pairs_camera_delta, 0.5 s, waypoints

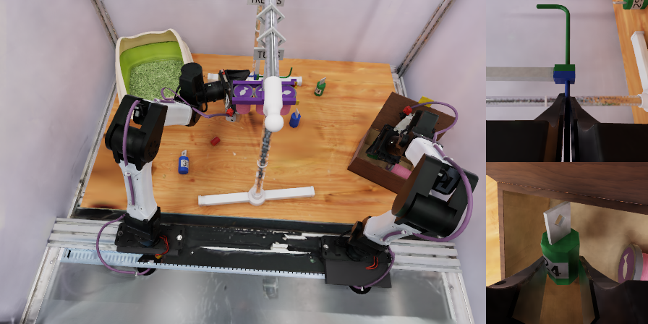R 435 -31 985, -3 -14 99, 90 43 9, 31. L 10 -272 934, 95 -25 18, -5 46 89, 5. Camera 921, 1 -46 -89

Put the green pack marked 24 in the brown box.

R: position x=-10 y=+11 z=+7 rotation rx=-0.7 ry=-2.7 rz=+1.4 grip=-16 | L: position x=+0 y=+0 z=+0 grip=-5
